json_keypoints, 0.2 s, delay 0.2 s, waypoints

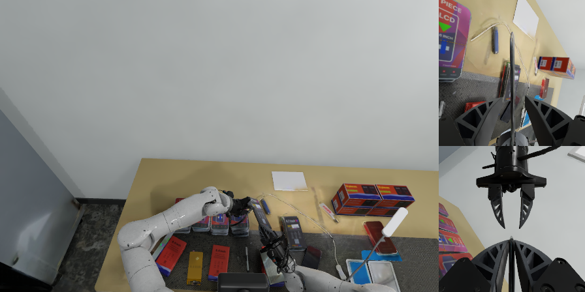R 395 -146 230, 81 55 22, 23 -63 74, 7. L 465 -88 258, 23 -71 -67, 23 -63 74, 39. Camera -74 69 1292, 68 0 -74, 3 -100 2
{"right": {"points": [298.4, -211.9, 203.7, 392.0, -137.2, 219.5, 398.2, -154.3, 239.7]}, "left": {"points": [438.2, -3.2, 338.6, 472.2, -106.6, 280.1, 458.5, -69.4, 236.2]}}

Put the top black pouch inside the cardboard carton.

{"right": {"points": [298.3, -212.1, 203.8, 392.9, -139.7, 222.0, 397.4, -152.2, 236.9]}, "left": {"points": [440.8, -14.3, 328.9, 473.9, -115.8, 268.1, 461.7, -82.3, 228.7]}}
